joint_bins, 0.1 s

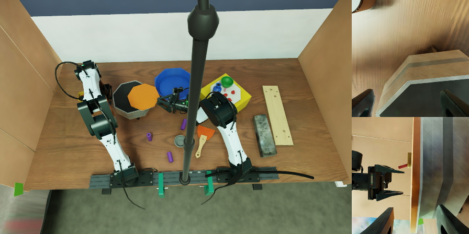R joints 32 134 57 77 -42 91, 386 111 101, 25 97 2, 0 2 -100, 38. L joints 19 114 102 -78 6 -74, 361 366 141, 0 -9 -100, 100 8 -1, 62. Camera -189 46 992, 47 -1 -88, -4 -100 0

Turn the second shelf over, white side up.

129 129 131 126 129 128 96 128 128 128 128 128 128 158
